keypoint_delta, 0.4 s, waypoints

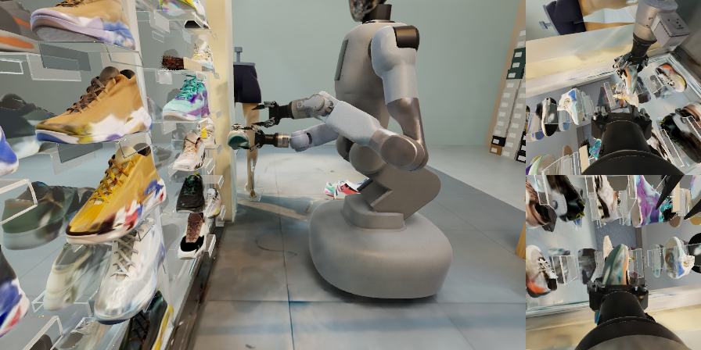R -118 230 1326, -100 -6 3, 6 -99 10, 80. L -39 117 1186, -86 18 47, 1 94 -34, 60. Camera 831, 0 30 95, 100 0 0

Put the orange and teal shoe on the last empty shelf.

R500450471498410497515496484 L500500500500504499500495502
